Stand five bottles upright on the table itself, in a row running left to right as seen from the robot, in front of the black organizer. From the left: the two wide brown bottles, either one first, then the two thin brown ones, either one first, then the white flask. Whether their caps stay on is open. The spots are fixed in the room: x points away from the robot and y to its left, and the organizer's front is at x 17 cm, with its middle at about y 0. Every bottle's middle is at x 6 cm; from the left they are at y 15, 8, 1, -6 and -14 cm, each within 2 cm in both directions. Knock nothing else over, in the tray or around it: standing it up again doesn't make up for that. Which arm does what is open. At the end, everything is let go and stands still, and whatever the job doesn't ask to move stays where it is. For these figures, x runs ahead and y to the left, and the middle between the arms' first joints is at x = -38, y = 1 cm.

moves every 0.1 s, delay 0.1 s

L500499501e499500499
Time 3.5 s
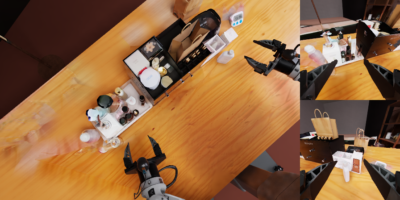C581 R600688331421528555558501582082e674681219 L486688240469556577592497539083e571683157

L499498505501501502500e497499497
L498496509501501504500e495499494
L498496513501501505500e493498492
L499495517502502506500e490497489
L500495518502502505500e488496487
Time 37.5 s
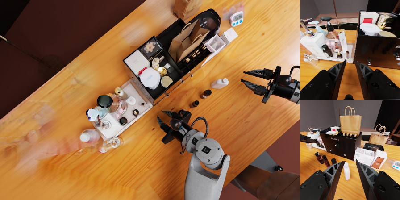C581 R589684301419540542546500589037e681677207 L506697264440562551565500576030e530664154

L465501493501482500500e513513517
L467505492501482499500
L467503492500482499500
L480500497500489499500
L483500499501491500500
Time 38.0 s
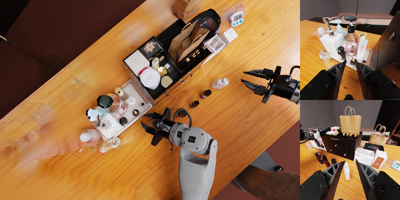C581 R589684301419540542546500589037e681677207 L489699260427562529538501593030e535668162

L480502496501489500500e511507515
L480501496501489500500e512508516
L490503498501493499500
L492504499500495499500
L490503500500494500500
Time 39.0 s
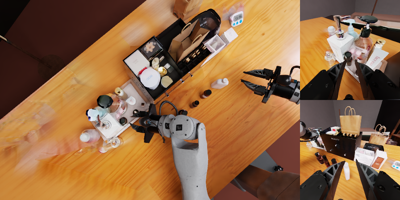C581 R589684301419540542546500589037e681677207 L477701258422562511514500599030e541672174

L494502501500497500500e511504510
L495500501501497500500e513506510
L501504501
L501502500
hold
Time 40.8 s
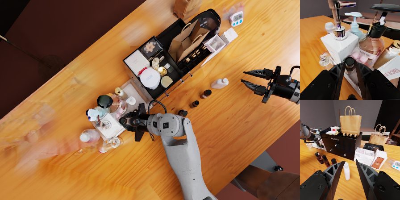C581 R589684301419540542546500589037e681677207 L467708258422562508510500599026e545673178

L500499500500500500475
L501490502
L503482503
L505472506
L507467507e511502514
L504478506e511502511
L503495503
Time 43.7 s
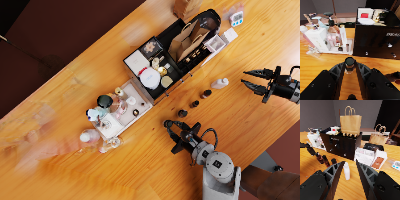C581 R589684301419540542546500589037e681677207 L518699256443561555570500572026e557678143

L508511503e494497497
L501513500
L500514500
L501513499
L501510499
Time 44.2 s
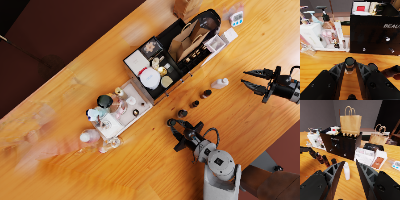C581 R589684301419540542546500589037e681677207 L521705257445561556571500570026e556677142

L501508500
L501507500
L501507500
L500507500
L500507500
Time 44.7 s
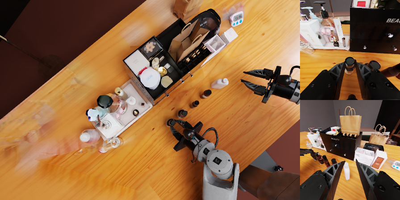C581 R589684301419540542546500589037e681677207 L521709257445562556571500570026e556677141

L501504500500501500514
L501502499500501500514
L500501499500500500511
hold
hold
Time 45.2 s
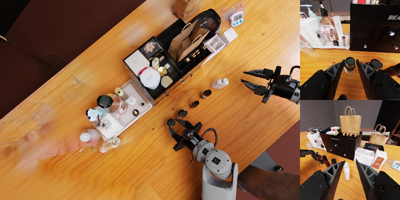C581 R589684301419540542546500589037e681677207 L521710257445562556571500570038e556676141

hold
L504488497
L507477494
L507466488
L506461483
L503462479
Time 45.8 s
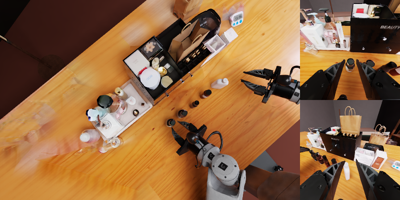C581 R589684301419540542546500589037e681677207 L524700253445562556572500570038e557676139

L501465477
L500481485
L500494495
hold
hold
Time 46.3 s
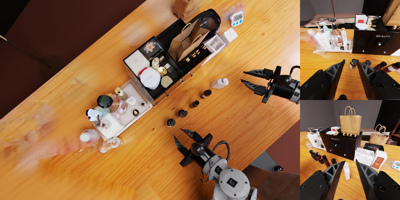C581 R589684301419540542546500589037e681677207 L524689247445562557571499570038e558675135

hold
hold
hold
hold
hold
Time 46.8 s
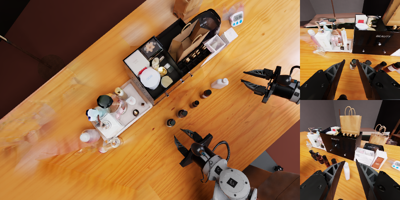C581 R589684301419540542546500589037e681677207 L524689246445562556571500570038e558675135

hold
hold
hold
hold
hold
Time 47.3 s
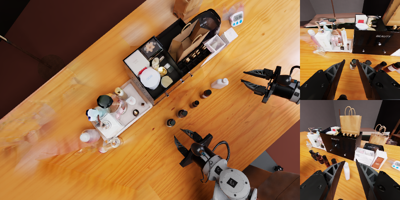C581 R589684301419540542546500589037e681677207 L524689246445562556571500570038e558675135

done
